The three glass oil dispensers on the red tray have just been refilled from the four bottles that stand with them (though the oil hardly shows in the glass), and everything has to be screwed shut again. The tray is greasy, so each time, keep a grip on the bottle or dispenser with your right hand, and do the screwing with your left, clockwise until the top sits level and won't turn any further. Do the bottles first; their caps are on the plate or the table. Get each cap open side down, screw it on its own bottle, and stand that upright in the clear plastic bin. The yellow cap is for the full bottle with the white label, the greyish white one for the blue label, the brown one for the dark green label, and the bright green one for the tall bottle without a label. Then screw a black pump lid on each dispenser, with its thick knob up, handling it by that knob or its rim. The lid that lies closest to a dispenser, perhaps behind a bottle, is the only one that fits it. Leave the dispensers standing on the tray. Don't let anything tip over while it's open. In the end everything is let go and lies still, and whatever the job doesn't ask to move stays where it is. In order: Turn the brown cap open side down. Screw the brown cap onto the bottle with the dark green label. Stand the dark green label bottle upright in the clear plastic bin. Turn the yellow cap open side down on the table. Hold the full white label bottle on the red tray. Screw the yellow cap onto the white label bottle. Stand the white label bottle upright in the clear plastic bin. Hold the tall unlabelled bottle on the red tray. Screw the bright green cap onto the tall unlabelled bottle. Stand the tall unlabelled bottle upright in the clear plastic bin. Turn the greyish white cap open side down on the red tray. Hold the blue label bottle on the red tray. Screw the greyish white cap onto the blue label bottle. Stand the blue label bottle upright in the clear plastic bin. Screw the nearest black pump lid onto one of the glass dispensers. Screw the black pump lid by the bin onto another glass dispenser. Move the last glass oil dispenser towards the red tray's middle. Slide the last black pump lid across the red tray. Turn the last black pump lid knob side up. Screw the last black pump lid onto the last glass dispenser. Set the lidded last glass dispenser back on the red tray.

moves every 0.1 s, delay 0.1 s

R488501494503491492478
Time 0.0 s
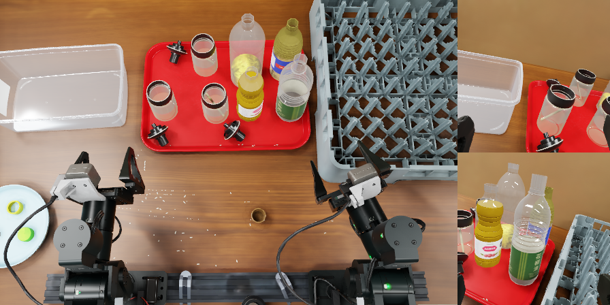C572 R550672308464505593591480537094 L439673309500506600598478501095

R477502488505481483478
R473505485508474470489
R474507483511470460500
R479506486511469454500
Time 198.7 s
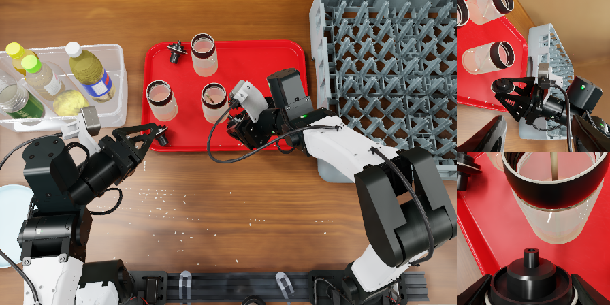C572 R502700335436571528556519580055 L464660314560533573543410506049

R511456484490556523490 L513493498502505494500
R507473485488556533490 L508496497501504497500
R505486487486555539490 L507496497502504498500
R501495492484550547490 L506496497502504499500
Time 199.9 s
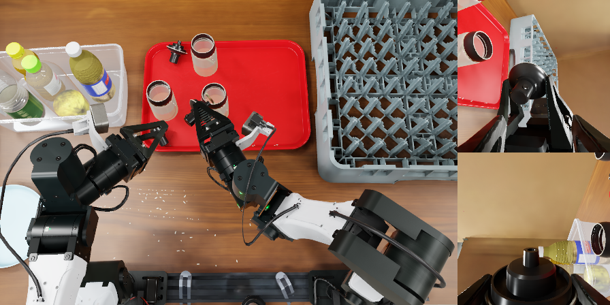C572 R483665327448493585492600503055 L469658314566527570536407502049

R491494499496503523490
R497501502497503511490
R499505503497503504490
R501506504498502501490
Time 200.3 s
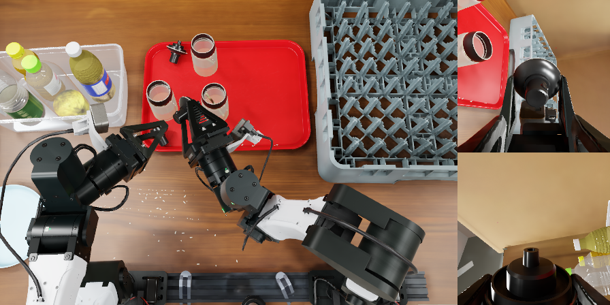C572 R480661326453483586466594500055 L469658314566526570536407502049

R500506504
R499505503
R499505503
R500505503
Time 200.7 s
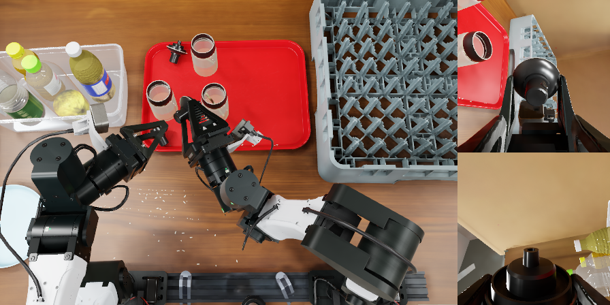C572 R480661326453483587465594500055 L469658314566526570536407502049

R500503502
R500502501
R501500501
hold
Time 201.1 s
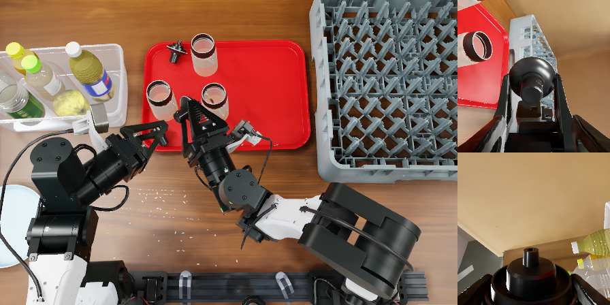C572 R480662327454484587466594500055 L469658314566526570536407502049

hold
L499503502499499500500
L499505504498498500500
L501508508498497500500
L503510512498497500500
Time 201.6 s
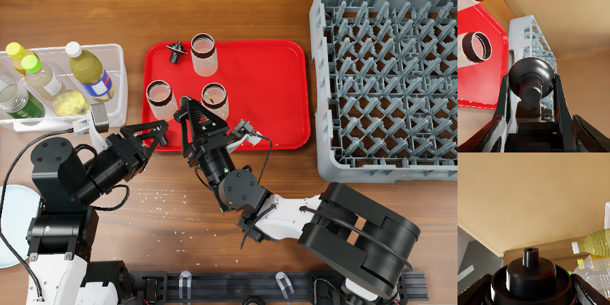C572 R480662327454483587466594500055 L469658314566526571535406501049

L506512515498497499500
L508512516498497499500
L510511516498498500500
L511510516
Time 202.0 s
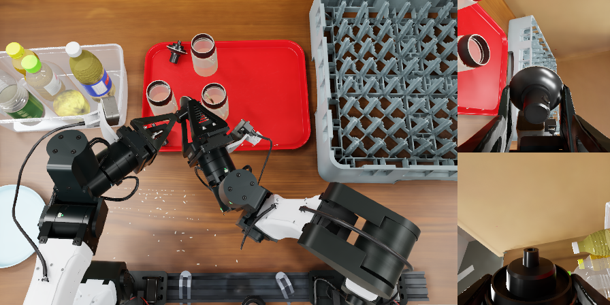C572 R480662327454483587466594500055 L473661319567526570535406501049

L511506514500499500500
L510503512
L506502508500499500500
L505501506
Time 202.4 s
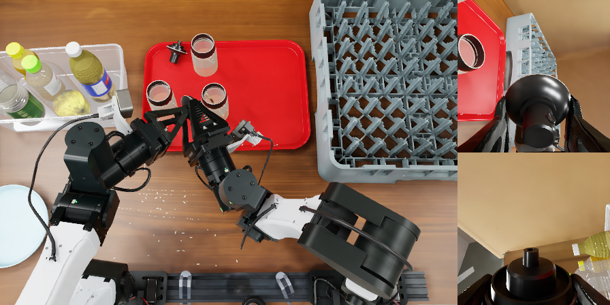C572 R481662327455484588466594500055 L477663323567525570534406501049

R497499498 L502501504
R496499497 L501500503
R495499496 L500500502
R495499496 L501500502
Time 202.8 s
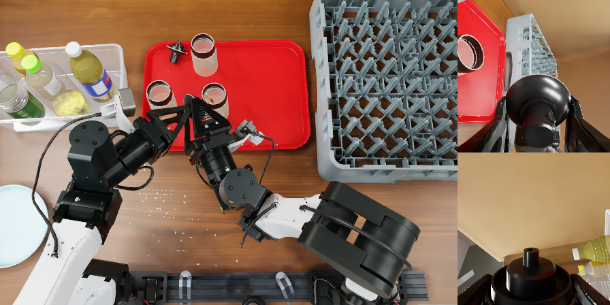C572 R481663328457484589466594500055 L478663323567525570534406501049

R495499497
R496499497
R496499497
R496498497
R495498496
R496498496 L500498501
R496498497 L500498501
R496499497 L500497501
R496498496 L500497501
R496498496 L500498500
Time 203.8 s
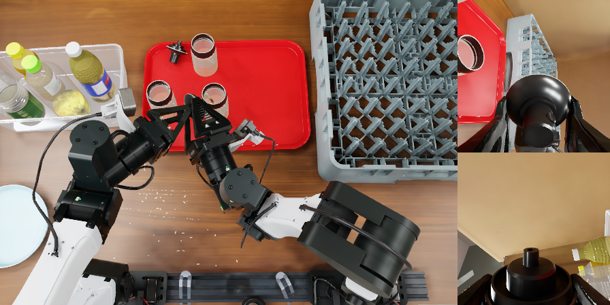C572 R482663328457484589466594500055 L478663324567525570534406501049

R496498496
R496498496
R496499496 L500499500501501500483
R496499496 L500499500501501500483
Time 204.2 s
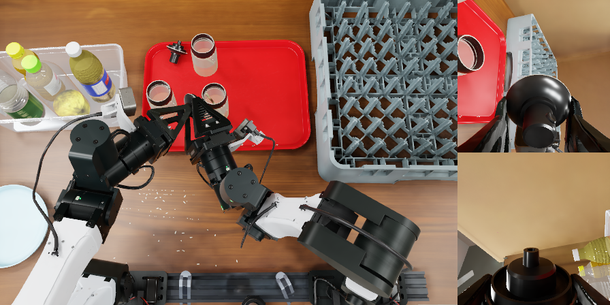C572 R481663328456484588466594500055 L478663324567525570534406501045

R498498498 L500500500501501501492
R505498503500503501490 L499498500
R505498503500503501490 L499498500
R504498503500503501490 L499498500
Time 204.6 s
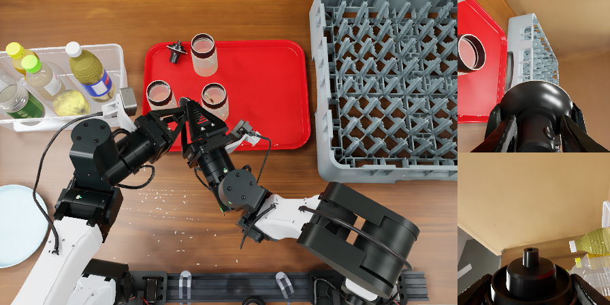C572 R479663327453484587467594499055 L478664324567526570535406502033

R504498503500503501490 L499498500
R504498503 L499498500
R504498503 L499498500
R504498503 L499498500
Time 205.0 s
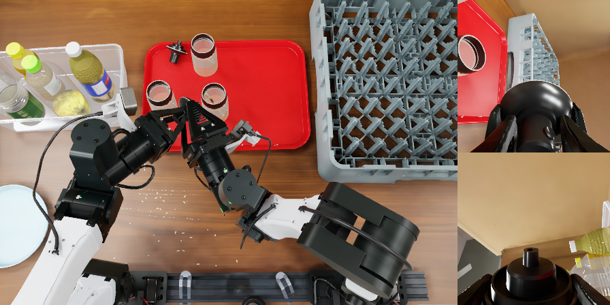C572 R479663327453484587467594499055 L478664324567526570535407501033

R504498503
R504499503
R504499502
R504499502
R503500502
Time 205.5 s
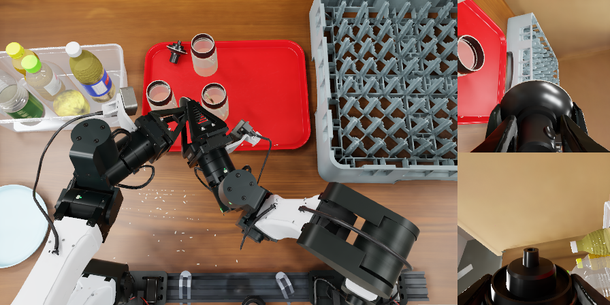C572 R479662327453484587467594500055 L478663324567526569536407500033

R503500502
R503500502
R502500502
R502500502
R502500502
R502500502
R501500502
R501500502
R501500502
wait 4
L500500500500499499467
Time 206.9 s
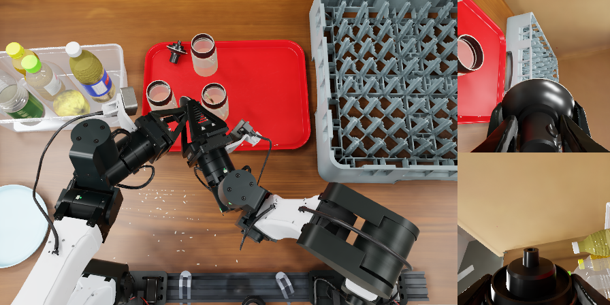C572 R480662327454483587466594500055 L479663324567526569535407500033

L500500500500499499467
L500500500499499499473
L500500500499499500473
L500500500500499500473
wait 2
R500501500499500500523
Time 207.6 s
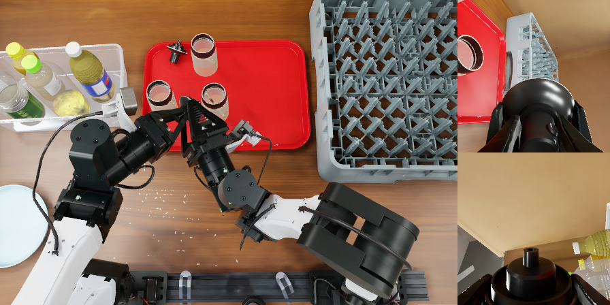C572 R480662327454483587466594500055 L478663324567525569535406500028

R500502500499500500523
R500501499500500500519
R501500500 L500502500
R501500500 L500503500
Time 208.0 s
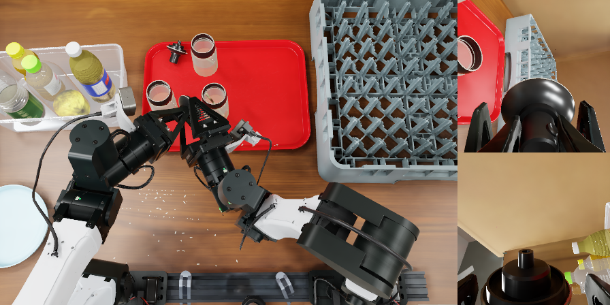C572 R480662327454484587466594500076 L478662324567525570534406501028

L500502500
R501501499 L501502500
R502501500500501499500 L501502500500502501490
R507505494500502497500 L500499496502503502490
R512508488501502494500 L499496493504504503490
